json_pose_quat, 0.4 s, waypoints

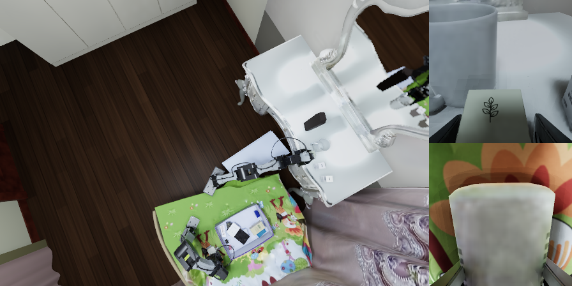R 237 -264 16, 4 -4 -100, -54 -84 1, 53. L 496 641 221, 73 66 -17, 67 -74 0, 55. Camera 1 203 1585, -8 16 -98, 89 45 0
{"right": {"position": [0.237, -0.264, 0.016], "rotation": [0.014, 0.960, -0.279, 0.027], "gripper": 0.053}, "left": {"position": [0.496, 0.641, 0.221], "rotation": [0.231, -0.714, -0.275, -0.601], "gripper": 0.055}}

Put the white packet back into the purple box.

{"right": {"position": [0.242, -0.258, 0.116], "rotation": [0.010, 0.993, -0.113, 0.033], "gripper": 0.049}, "left": {"position": [0.464, 0.613, 0.251], "rotation": [0.230, -0.713, -0.274, -0.603]}}
